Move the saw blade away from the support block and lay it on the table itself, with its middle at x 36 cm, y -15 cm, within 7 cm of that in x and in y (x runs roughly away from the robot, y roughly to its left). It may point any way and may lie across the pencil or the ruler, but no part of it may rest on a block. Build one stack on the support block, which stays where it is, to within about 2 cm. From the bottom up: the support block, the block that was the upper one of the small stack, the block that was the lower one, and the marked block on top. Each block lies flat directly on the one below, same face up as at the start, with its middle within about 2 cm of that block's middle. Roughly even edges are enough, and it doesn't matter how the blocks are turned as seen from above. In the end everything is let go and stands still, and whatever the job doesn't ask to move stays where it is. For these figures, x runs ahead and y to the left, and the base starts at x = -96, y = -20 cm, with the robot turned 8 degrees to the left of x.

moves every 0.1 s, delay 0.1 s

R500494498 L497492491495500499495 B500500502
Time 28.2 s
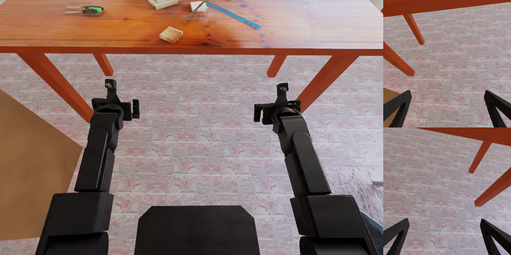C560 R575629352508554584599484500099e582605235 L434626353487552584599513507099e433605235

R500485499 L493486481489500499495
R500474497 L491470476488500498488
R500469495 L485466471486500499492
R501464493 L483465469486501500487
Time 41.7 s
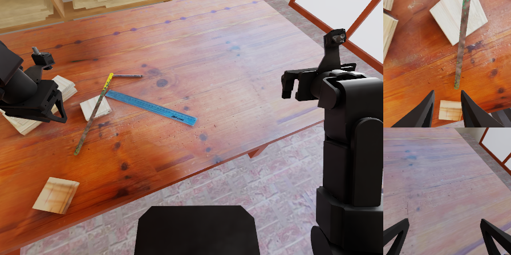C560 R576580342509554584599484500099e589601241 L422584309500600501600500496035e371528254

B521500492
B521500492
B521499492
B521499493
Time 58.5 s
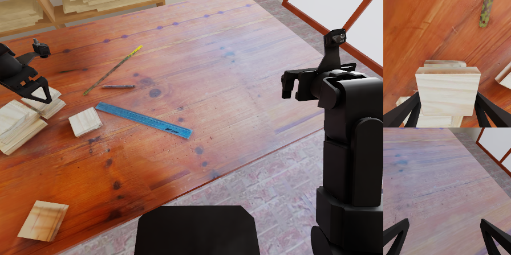C560 R574583336509554584599484499099e587604234 L394597328500600500586500448068e373513262

L537501481499519500490
L527501486499514500490
L524502487500513501490
L528502485500515501490
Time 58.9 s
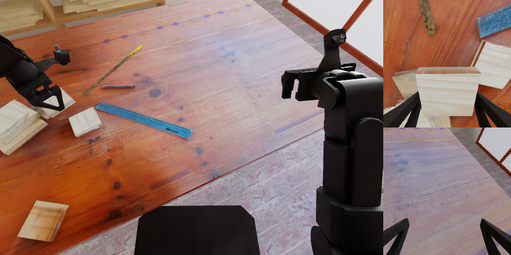C560 R574583336509554584599484499099e587604234 L405596324499600501574501432068e373513261

L526502485499514500490
L526503485500513500490
L526503487500512501490
L529503485499512501490
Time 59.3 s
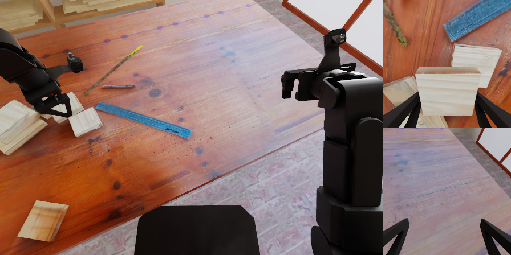C560 R574583336509554584599484499099e587604234 L414596319500600501563501422068e373513261

L516503491499507501490
L514508493499504500490
L511512494
L513514492499503501490
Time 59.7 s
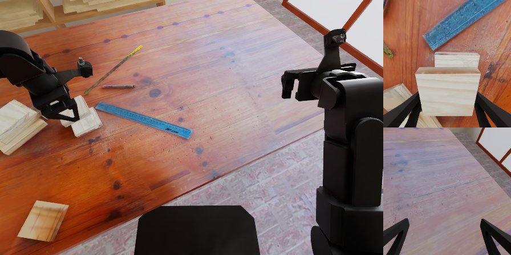C560 R574583336509554584599484499099e587604234 L419596317500600502558501419068e373513262

L512515491498503501490
L508511492498502501490
L504511495
L502512497
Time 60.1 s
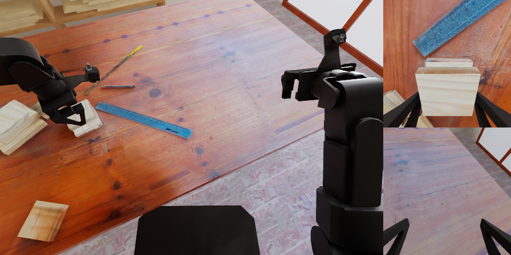C560 R574583336509554584599484499099e587604234 L422598315500600502558501418068e374515264

L502514496
L501512497
L500511498
L499511498
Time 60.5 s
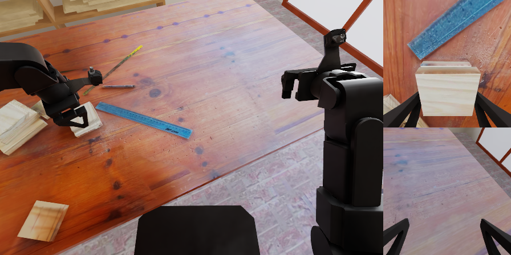C560 R574583336509554584599484499099e587604234 L423600315501600502557501418068e374515264

L499510498
L499509498
L499508499
L499508499
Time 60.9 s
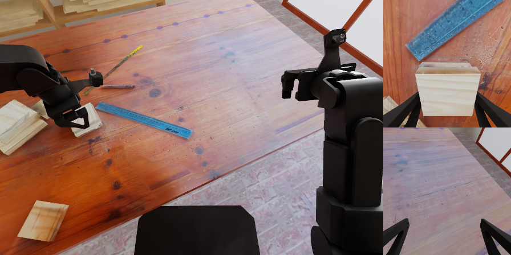C560 R574583336509554584599484499099e587604234 L423601315501600502557501418068e375516265

L499507499499501502521
L499507498499501501521
L500505498499501500517
L499503499
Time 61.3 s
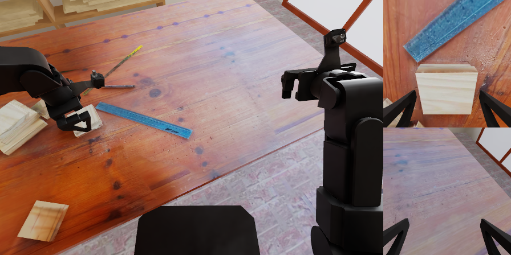C560 R574583336509554584599484499099e587604234 L423603314500600501557501418087e375516265

hold
hold
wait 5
L498484501500499500506
L496468502500498500506
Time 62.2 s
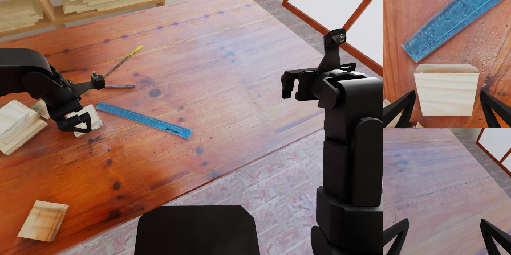C560 R574583336509554584599484499099e587604234 L422603314499600499556500417090e375515265

L486466511502492499507
L473474518503487499500
L471486515501486500500
L468491517502486500500
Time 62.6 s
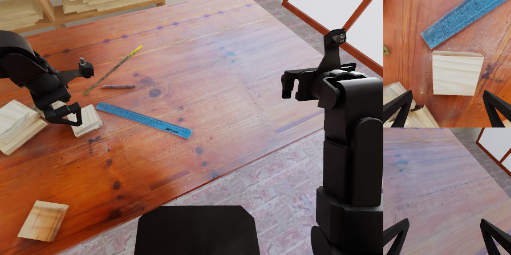C560 R574583336509554584599484499099e587604234 L418596316499600499563500422096e374513263

L468491519502485499500
L467492518502485500500
L465493519502485500500
L467493518502486499500
